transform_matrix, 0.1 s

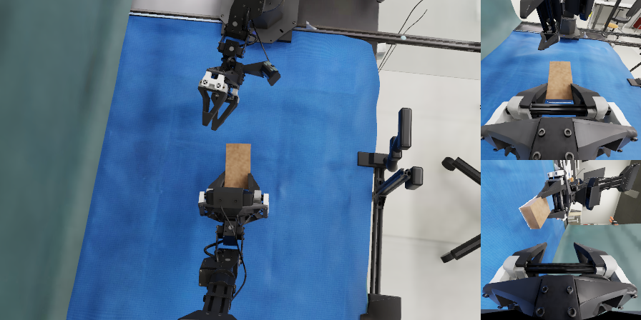R 69 -92 146, 15 95 -27, 17 24 96, 67. L 3 11 80, 3 -91 -40, -99 -7 8, 46. Camera -36 287 1166, 3 -28 -96, -99 -12 0
right matrix: -0.974 0.172 0.148 0.069 0.187 0.242 0.952 -0.092 0.128 0.955 -0.268 0.146; gripper: 0.067
left matrix: 0.097 -0.995 0.032 0.003 -0.399 -0.069 -0.915 0.011 0.912 0.076 -0.403 0.080; gripper: 0.046

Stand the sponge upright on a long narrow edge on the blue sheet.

right matrix: -0.975 0.173 0.141 0.068 0.179 0.226 0.958 -0.088 0.133 0.959 -0.251 0.152; gripper: 0.069
left matrix: 0.259 -0.958 0.124 0.057 -0.264 -0.193 -0.945 0.022 0.929 0.212 -0.302 0.111; gripper: 0.000
